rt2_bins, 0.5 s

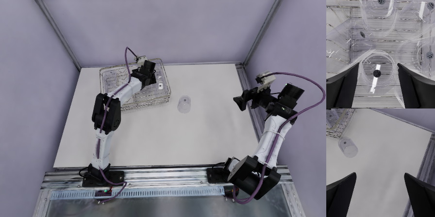R 298 -365 280, 85 41 -34, 44 -90 0, 90. L 542 106 107, 75 16 -64, 21 -98 1, 68. Camera -156 -6 947, 51 1 -86, -3 -100 -2

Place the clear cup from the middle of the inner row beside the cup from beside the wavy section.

0 128 128 128 128 128 128 0 121 125 163 129 129 128 177
